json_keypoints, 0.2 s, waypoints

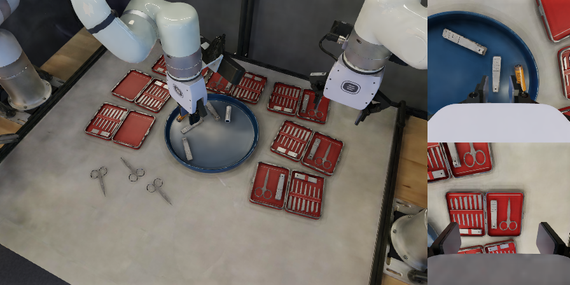R 177 -286 128, 1 0 -100, -9 -100 0, 89. L 83 55 59, 0 0 -100, 42 91 0, 30. Camera -358 -215 703, 50 23 -83, 40 -91 -1
{"right": {"points": [176.2, -286.6, 247.7, 181.7, -232.0, 127.9, 172.3, -340.4, 127.5]}, "left": {"points": [82.6, 54.8, 179.4, 93.7, 77.7, 59.5, 72.7, 31.8, 59.4]}}

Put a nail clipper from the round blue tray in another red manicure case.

{"right": {"points": [176.2, -286.4, 247.6, 181.6, -232.0, 127.8, 172.3, -340.3, 127.5]}, "left": {"points": [81.8, 52.2, 170.1, 93.0, 74.6, 50.1, 72.2, 29.3, 50.1]}}
